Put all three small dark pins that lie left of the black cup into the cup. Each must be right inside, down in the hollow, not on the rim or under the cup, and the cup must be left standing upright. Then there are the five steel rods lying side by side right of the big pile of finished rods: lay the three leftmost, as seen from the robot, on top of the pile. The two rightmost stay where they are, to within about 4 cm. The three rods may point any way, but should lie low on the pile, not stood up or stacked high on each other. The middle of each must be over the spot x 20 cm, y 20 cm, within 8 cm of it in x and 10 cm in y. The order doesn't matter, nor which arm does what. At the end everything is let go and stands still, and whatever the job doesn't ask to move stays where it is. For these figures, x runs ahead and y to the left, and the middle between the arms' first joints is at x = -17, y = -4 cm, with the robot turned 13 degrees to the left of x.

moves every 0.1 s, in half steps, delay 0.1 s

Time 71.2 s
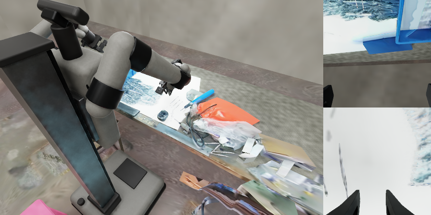C543 R512682474506600507421500561025e514594394 L420604473532582548419498558089e337598424

R517498497
R520502497
R521506495
R516506495
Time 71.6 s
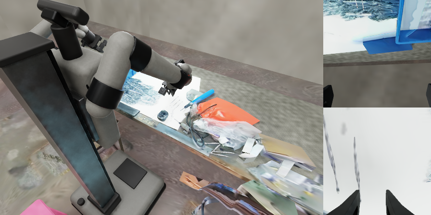C543 R516683473506600507421500561025e514594394 L420604473532582548419498558089e337598424

R515504497
R513504497499500502500
R510502498
R507502499
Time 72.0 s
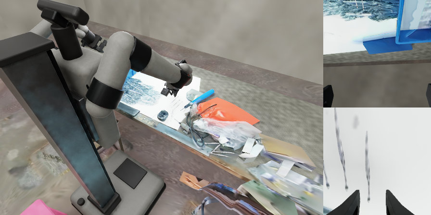C543 R519683472506600507421501561025e514594394 L420604473532582548419498558089e337598424

R505502498
R505502498
R505504498499502502500
R505502498
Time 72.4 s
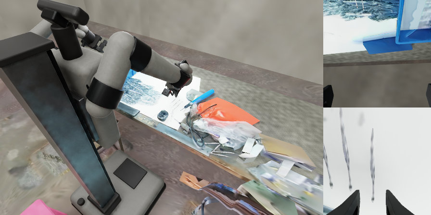C543 R521684472506600507421501561025e513594395 L420604473532582548419498558089e337598424

R501504498
R498506499
R497510501
R497510501
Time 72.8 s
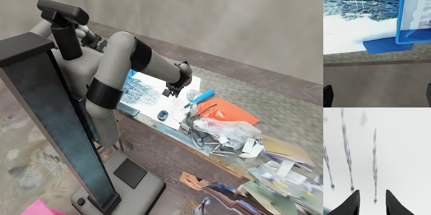C543 R522685472506600507421501562025e513594395 L420604473532582548419498558089e337598424

R497508501
R497508501
R498504499
hold
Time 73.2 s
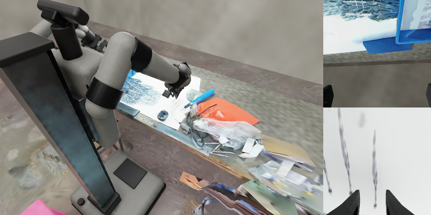C543 R522687472506600507421501562025e512595396 L420604473532582548419498558089e337598424

hold
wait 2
R496508498
R495516497
R495520497
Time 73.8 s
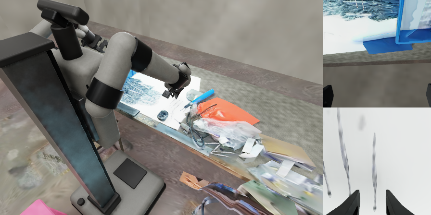C543 R521688472506600507421500562025e512596396 L420604473532582548419498558089e337598424

R496518498
R499512502
R500510504
R501510503
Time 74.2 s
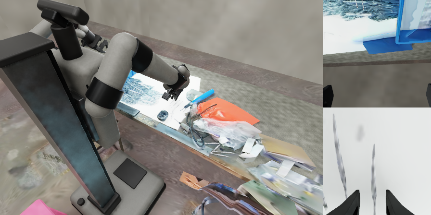C543 R521691471506600507421500561025e511597397 L420604473532582548419498558089e337598424

R499508502
R497506501500500500495
R499504502500500500495
R497504501500500500490
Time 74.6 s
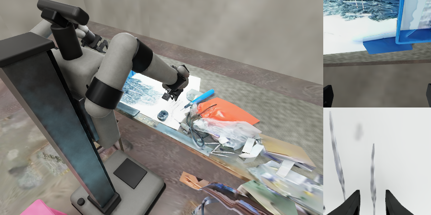C543 R521692471506600507421501561023e510598398 L420604473532582548419498558089e337598424

R495504502500500500490
R495502502502500501491
R495502502501502503493
R497502501500502500495
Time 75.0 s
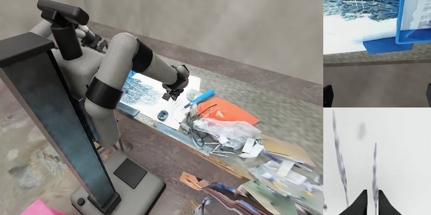C543 R521692471506600506421501561009e510598398 L420604473532582548419498558089e337598424

R497502501500500500495
R495502502502500501495
R496502503
R497502501
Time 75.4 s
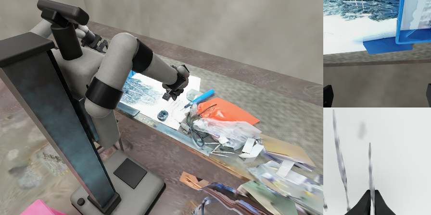C543 R521692471506600507421501561004e510598398 L420604473532582548419498558089e337598424

R498484499499500502505
R498466499
R504440500
R513426500
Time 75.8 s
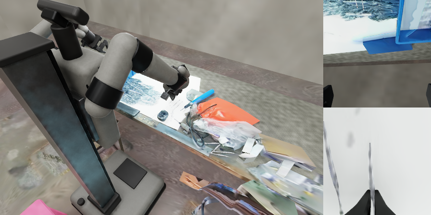C543 R518690471503600506421498562004e511597396 L420604473532582548419498558089e337598424

R517446502
R515478501
R510494498
R506500496
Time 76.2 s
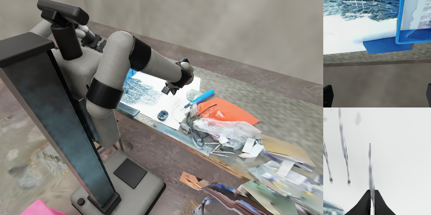C543 R520681472504600507421499561004e514592394 L420604473532582548419498558089e337598424

R508498497
R505498498
R504498500
R504498500
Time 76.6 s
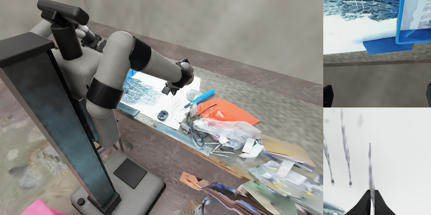C543 R520681472504600507421499561004e514592394 L420604473532582548419498558089e337598424

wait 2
R487498503
R477498506
R468498510500498500500
R473500509
